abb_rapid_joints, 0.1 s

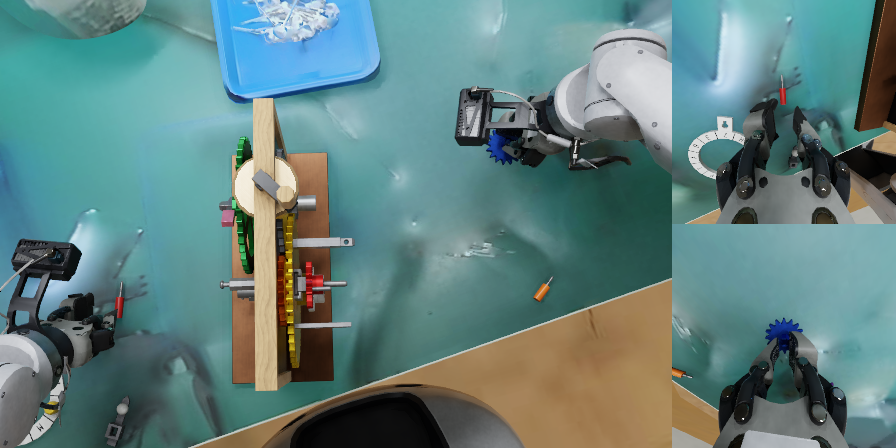R joints -39 -39 22 -71 -46 -39 44, 432 -310 21, 12 24 -96, 90 -43 0, 13. L joints 47 -24 -16 -101 14 10 -34, 360 279 59, 30 -26 -92, -38 -92 14, 19. Camera 233 5 946, 17 -5 -98, -30 -96 0
T_ROB_R: MoveAbsJ [-38.8,-39.2,22.2,-71.3,-45.6,-38.6,43.6], vmax, fine, tool0;
T_ROB_R: g_MoveTo 13.0;
T_ROB_L: MoveAbsJ [47.3,-24.2,-15.9,-100.9,14.3,9.8,-33.7], vmax, fine, tool0;
T_ROB_L: g_MoveTo 18.9;

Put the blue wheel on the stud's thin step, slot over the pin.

T_ROB_R: MoveAbsJ [-38.4,-38.0,22.6,-73.6,-43.8,-38.3,45.7], vmax, fine, tool0;
T_ROB_R: g_MoveTo 0.0;
T_ROB_L: g_MoveTo 19.5;
